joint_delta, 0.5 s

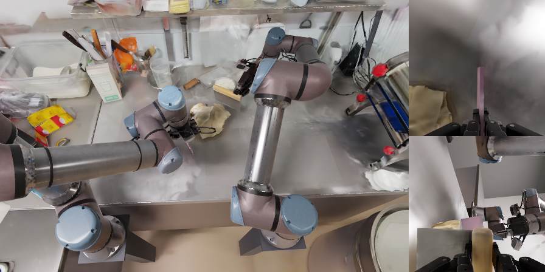R joints 75 -34 53 -28 -64 -79, 554 -222 144, -72 67 -15, -4 17 98, 28. L joints 30 -91 127 -133 -83 -85, 363 25 114, 17 -4 -98, -43 90 -12, 6. Camera -143 -31 923, 53 -3 -85, -6 -100 0

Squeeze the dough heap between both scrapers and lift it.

R511545443558514447472 L537511512427462474494
